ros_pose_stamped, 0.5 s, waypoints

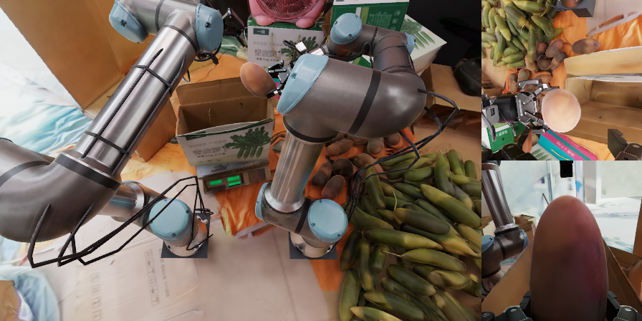R 441 -51 469, -29 90 -33, 96 28 -8, 78. L 421 54 628, 10 -49 -87, -16 85 -50, 88. Camera -198 5 1128, 47 3 -88, 1 -100 -2
right_pose: {position: {x: 0.4413, y: -0.0510, z: 0.4695}, orientation: {x: -0.509, y: -0.637, z: -0.320, w: 0.482}}
right_gripper: {position: 0.0777}
left_pose: {position: {x: 0.4213, y: 0.0539, z: 0.6282}, orientation: {x: -0.092, y: 0.962, z: -0.256, w: 0.028}}
left_gripper: {position: 0.0876}

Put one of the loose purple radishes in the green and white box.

right_pose: {position: {x: 0.4338, y: -0.0132, z: 0.5017}, orientation: {x: -0.491, y: -0.640, z: -0.329, w: 0.491}}
right_gripper: {position: 0.0380}
left_pose: {position: {x: 0.4206, y: 0.0543, z: 0.6287}, orientation: {x: -0.092, y: 0.961, z: -0.258, w: 0.029}}
